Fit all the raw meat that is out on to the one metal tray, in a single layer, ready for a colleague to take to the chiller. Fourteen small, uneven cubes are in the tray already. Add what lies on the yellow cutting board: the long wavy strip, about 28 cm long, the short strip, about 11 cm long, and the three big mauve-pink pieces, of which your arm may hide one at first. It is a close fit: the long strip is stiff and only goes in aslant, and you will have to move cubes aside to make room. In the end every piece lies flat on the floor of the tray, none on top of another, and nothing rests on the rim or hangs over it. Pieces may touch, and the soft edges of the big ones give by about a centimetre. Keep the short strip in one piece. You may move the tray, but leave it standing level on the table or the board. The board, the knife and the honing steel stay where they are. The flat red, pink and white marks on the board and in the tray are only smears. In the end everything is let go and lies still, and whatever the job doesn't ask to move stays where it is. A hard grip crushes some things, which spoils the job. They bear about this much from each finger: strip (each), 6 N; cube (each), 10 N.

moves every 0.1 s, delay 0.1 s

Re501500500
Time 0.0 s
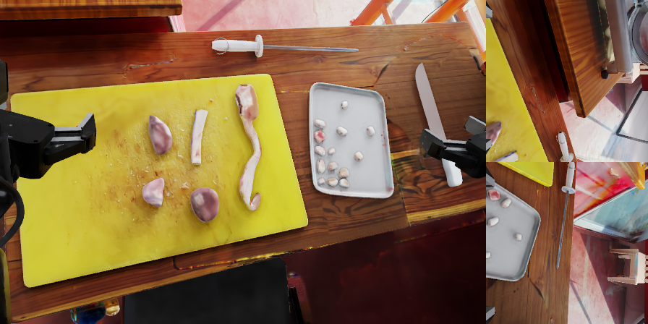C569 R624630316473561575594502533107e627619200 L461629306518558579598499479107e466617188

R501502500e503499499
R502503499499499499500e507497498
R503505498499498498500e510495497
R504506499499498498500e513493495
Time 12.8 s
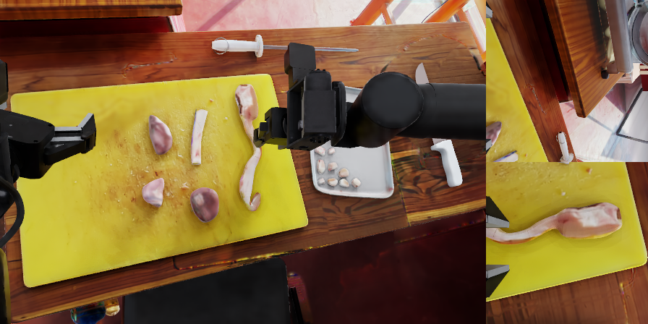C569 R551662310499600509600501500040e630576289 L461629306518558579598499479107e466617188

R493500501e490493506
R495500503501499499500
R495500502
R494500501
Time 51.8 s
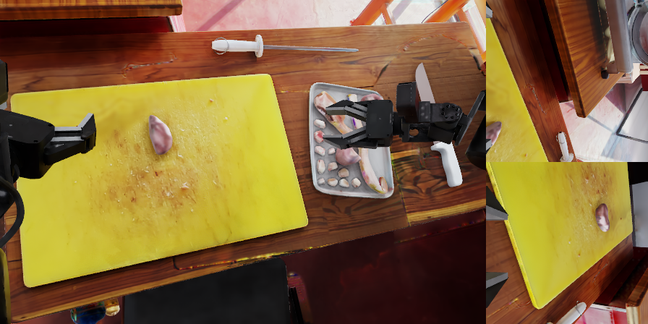C569 R579659323422561516516494599055e664569265 L461629306518558579598499479107e466617188

R448504519503511506500e477520519
R444503517502513507500e473522518
R444504514501514506500e471523517
R443504510500515506500e468525515
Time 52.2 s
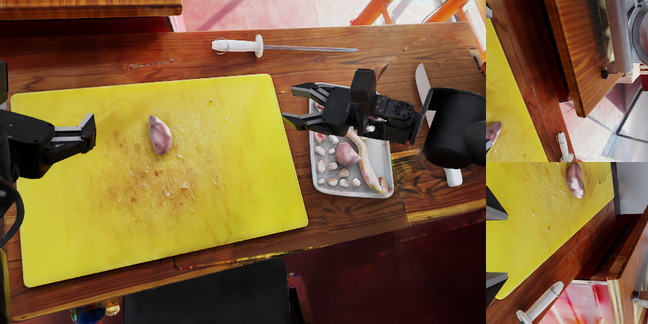C569 R558659332422553534535491593055e654577273 L461629306518558579598499479107e466617188

R443504506499516506500e466526513
R444505500498516505500e464527510
R446504495497516504500e463527507
R449504490496516504500e462526504
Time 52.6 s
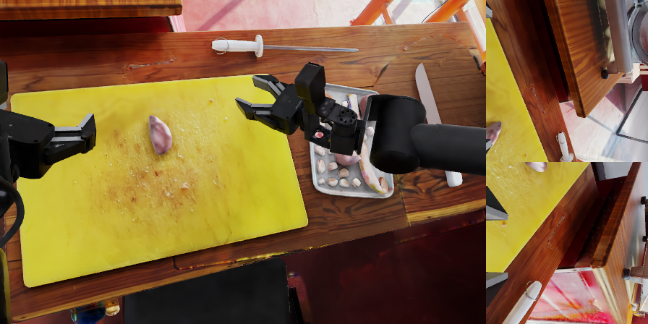C569 R536660336430548553558495581055e640587278 L461629306518558579598499479107e466617188

R452503486494516503500e462525501
R456504481493515502500e462524498
R460502478493514501500e463522496
R464503474492514500500e464521494
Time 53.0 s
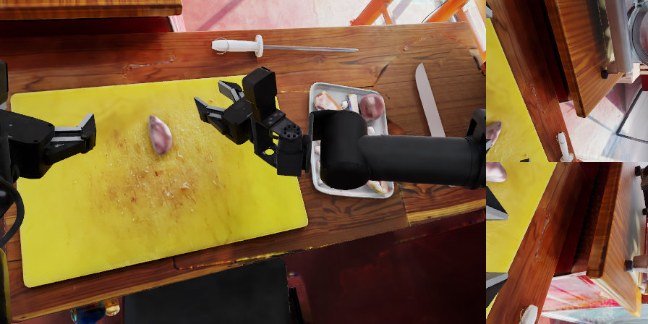C569 R518661331443550565576502565055e625597279 L461629306518558579598499479107e466617188

R468500473492513500500e465519492
R472499471492511499500e468516491
R476499472492510498500e471513491
R479498474493508498500e474511491
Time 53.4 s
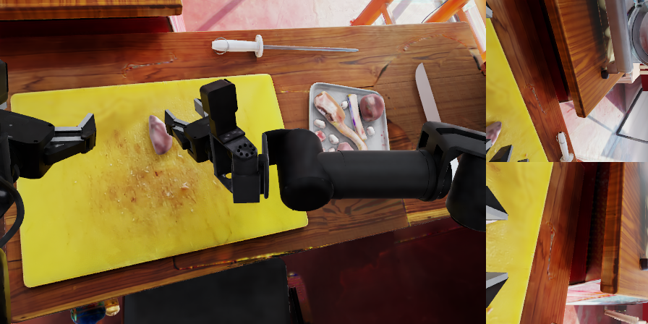C569 R506661321457558569587507549055e611604277 L461629306518558579598499479107e466617188

R483498477494506498500e479509491
R488499481495505499500e483507492
R491499486496504499500e488505494
R495500491498502499500e492503496
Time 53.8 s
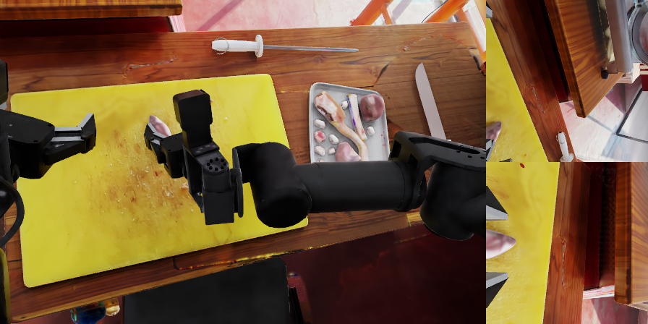C569 R500660313464565567591508540055e603607274 L461629306518558579598499479107e466617188

R498500496e497501498
hold
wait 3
R498509503
R496516507
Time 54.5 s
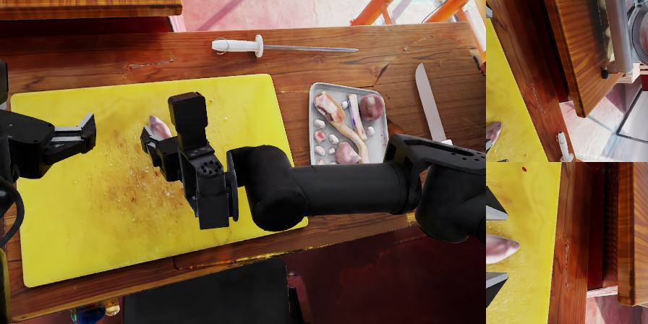C569 R499660312465565567592508539055e601607273 L461629306518558579598499479107e466617188

R497520508
R498520506
R499520503
R500519501
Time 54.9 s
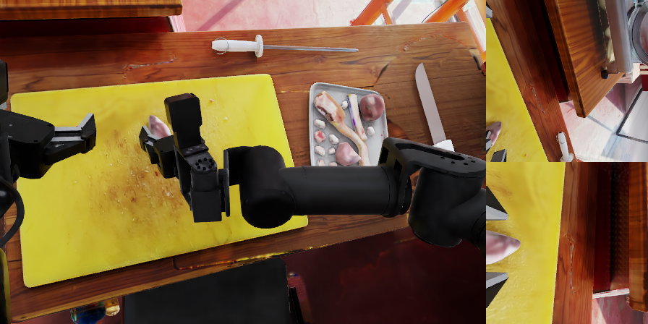C569 R498668315465565567592508539055e599609272 L461629306518558579598499479107e466617188

R500511500499501500467
R500504499499501500467
R498500500500500501477
R499500500500500501492
